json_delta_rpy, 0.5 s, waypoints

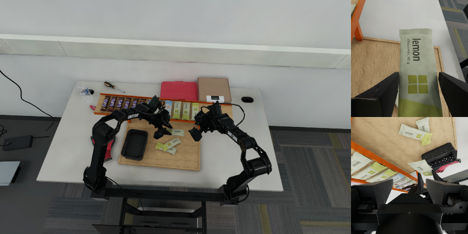R 320 -131 283, 23 63 -74, -83 52 18, 64. L 320 0 222, -17 -74 -65, -97 3 22, 43. Camera -164 -39 1213, 51 1 -86, 7 -100 3

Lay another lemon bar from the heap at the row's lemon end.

{"right": {"position": {"x": 1.1, "y": 45.9, "z": -35.4}, "rotation": {"roll": 5.3, "pitch": -2.8, "yaw": 11.0}, "grip": 0.81}, "left": {"position": {"x": 7.4, "y": -19.9, "z": -15.0}, "rotation": {"roll": -0.3, "pitch": -2.1, "yaw": -11.3}, "grip": 0.37}}
